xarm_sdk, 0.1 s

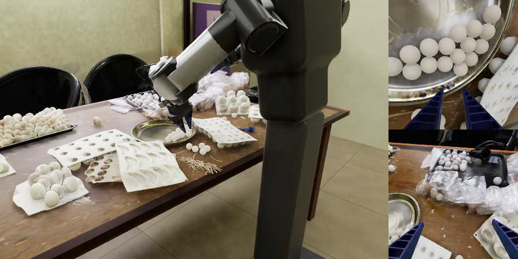R 446 -221 255, 83 11 -54, 14 -99 0, 103. L 382 57 51, 1 -33 -94, 1 -94 33, 30. Camera -464 896 543, 64 -67 -38, -72 -69 0
right.set_servo_cartesian([446.3, -220.6, 255.1, 179.8, -57.0, 7.9])
right.set_gripper_position(850)
left.set_servo_cartesian([381.7, 56.8, 51.4, 160.7, -0.2, 0.7])
left.set_gripper_position(249)

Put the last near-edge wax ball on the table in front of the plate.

left.set_servo_cartesian([395.3, 41.6, 50.3, 159.6, 0.0, 6.4])
left.set_gripper_position(245)
